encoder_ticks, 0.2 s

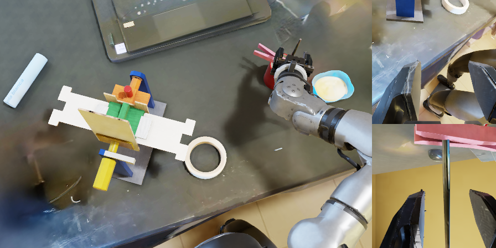R joints -68 -83 87 -3 -56 20 54, 349 -374 155, 60 -62 -51, 72 70 0, 44. L joints 49 65 45 -30 -54 23 -58, 159 199 143, 39 -74 -54, -77 -59 24, 47. Camera 96 35 979, 26 -15 -95, -49 -87 0
1270,1103,3040,2009,1407,2276,2658,44,2602,2790,2565,1712,1434,2313,1387,47

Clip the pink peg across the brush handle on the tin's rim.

1270,1103,3040,2009,1407,2275,2657,45,2602,2790,2565,1712,1434,2313,1387,48
